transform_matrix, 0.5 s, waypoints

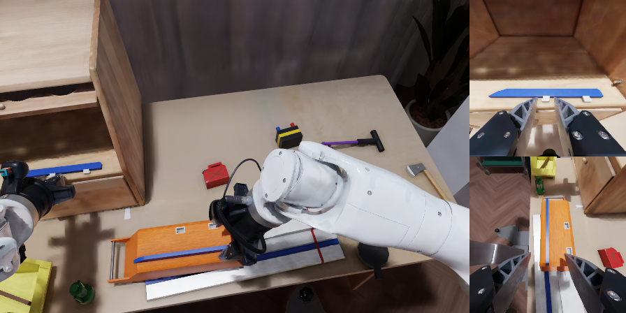R 325 -24 161, 0 48 -87, 100 -2 -1, 59. L 496 318 176, 79 0 -61, 0 -100 1, 26. Camera 88 -12 817, 54 -8 -84, -14 -99 0
right matrix: 0.024 1.000 0.005 0.325 0.874 -0.023 0.485 -0.024 0.485 -0.008 -0.875 0.161; gripper: 0.059
left matrix: 0.614 0.002 0.789 0.496 0.007 -1.000 -0.003 0.318 0.789 0.008 -0.614 0.176; gripper: 0.026

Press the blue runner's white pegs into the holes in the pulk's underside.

right matrix: 0.024 1.000 0.005 0.325 0.875 -0.023 0.484 -0.024 0.484 -0.007 -0.875 0.161; gripper: 0.060
left matrix: 0.611 -0.001 0.791 0.500 0.006 -1.000 -0.005 0.317 0.791 0.007 -0.611 0.177; gripper: 0.000
